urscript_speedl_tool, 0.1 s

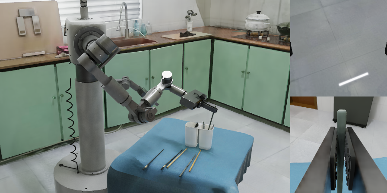R 374 691 1680, 79 27 -55, -56 -3 -83, 5. L 76 948 2474, 71 66 24, 29 4 -96, 94. Base. Camera 930, 0 34 94, 100 0 0

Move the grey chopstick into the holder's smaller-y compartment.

speedl(in_tool([-0.029, 0.002, 0.004, -0.02, -0.01, -0.05]), a=5) # right
rq_move(201) # right
speedl(in_tool([0.000, 0.000, 0.000, 0.00, 0.00, 0.00]), a=5) # left
rq_move(1) # left
set_base([0.000, 0.000, 0.00])
